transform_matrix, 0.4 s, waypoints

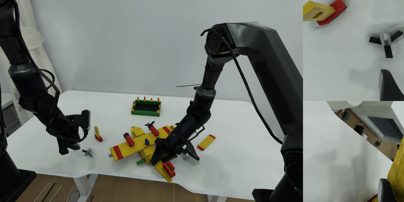R 180 -39 43, -40 58 -71, -41 58 71, 30. L 200 254 78, 25 -9 -96, -92 -34 -21, 24. Camera -175 -57 511, 85 9 -52, 11 -99 0
right matrix: -0.818 -0.411 -0.403 0.180 -0.575 0.576 0.581 -0.039 -0.006 0.707 -0.707 0.043; gripper: 0.030
left matrix: 0.310 -0.917 0.251 0.200 -0.935 -0.341 -0.094 0.254 0.172 -0.205 -0.963 0.078; gripper: 0.024

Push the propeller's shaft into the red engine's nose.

right matrix: -0.818 -0.411 -0.403 0.180 -0.575 0.576 0.581 -0.039 -0.007 0.707 -0.707 0.042; gripper: 0.000
left matrix: 0.307 -0.914 0.266 0.209 -0.931 -0.346 -0.113 0.252 0.196 -0.213 -0.957 0.033
